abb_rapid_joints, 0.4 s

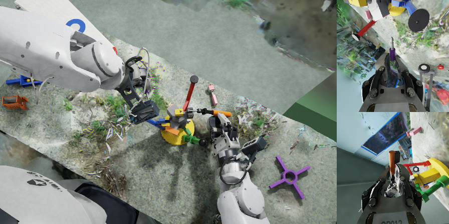R joints -58 -22 21 -98 96 -17 14, 502 -197 119, 79 60 -10, -39 38 -83, 13. L joints 145 79 -133 -102 38 -22 -22, 463 25 187, 41 -18 -90, -64 64 -42, 12. Camera 176 -213 956, 30 17 -94, 48 -88 0
T_ROB_R: MoveAbsJ [-58.0,-22.5,21.1,-98.1,95.5,-16.7,14.3], vmax, fine, tool0;
T_ROB_R: g_MoveTo 13.1;
T_ROB_L: MoveAbsJ [144.5,79.3,-133.4,-102.4,38.1,-22.3,-22.1], vmax, fine, tool0;
T_ROB_L: g_MoveTo 11.5;

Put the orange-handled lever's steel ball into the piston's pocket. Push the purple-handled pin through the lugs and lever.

T_ROB_R: MoveAbsJ [-58.2,-22.5,21.2,-98.0,95.3,-16.9,14.4], vmax, fine, tool0;
T_ROB_R: g_MoveTo 0.0;
T_ROB_L: MoveAbsJ [157.6,87.3,-134.8,-85.2,51.2,-12.2,-11.2], vmax, fine, tool0;
T_ROB_L: g_MoveTo 0.0;
